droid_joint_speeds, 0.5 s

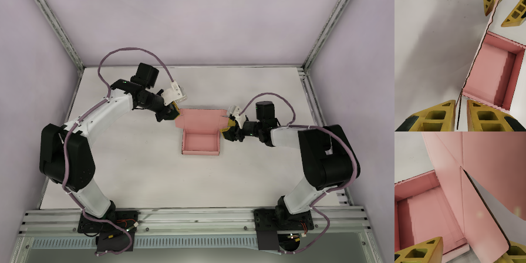R joints 11 97 39 14 -47 -30, 342 -115 77, 34 82 -46, 90 -43 -10, 36. L joints -22 100 81 -43 31 39, 357 66 166, 18 -62 -76, -94 -33 5, 8. Camera -112 -3 852, 49 -1 -87, -1 -100 0

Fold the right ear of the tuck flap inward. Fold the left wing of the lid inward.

[0.00, -0.01, 0.01, -0.01, 0.00, 0.00, 0.73, 0.00, 0.00, 0.00, 0.00, 0.00, 0.00, 1.00]
